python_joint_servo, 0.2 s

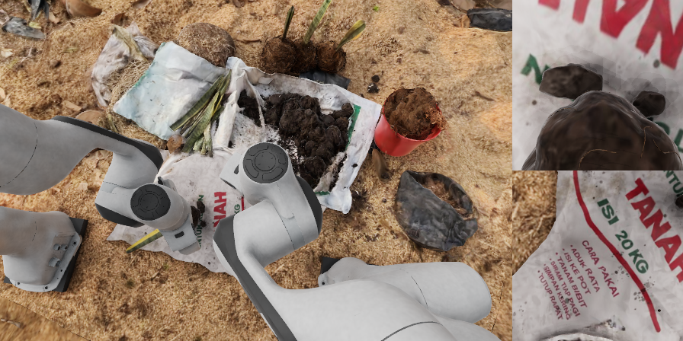R joints 20 -31 46 -166 33 138 -78, 171 -155 208, -1 -1 -100, 38 93 -1, 77. L joints -43 16 -25 -154 31 166 3, 102 52 77, 0 0 -100, -83 -56 0, 71. Camera 40 -158 923, 26 4 -96, 15 -99 0
right.servo_j([0.343, -0.534, 0.803, -2.891, 0.579, 2.409, -1.354])
right.gripper.move(0.077)
left.servo_j([-0.758, 0.281, -0.439, -2.680, 0.538, 2.904, 0.058])
left.gripper.move(0.071)

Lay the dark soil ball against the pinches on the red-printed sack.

right.gripper.move(0.078)
left.servo_j([-0.759, 0.287, -0.437, -2.675, 0.542, 2.905, 0.055])
left.gripper.move(0.078)
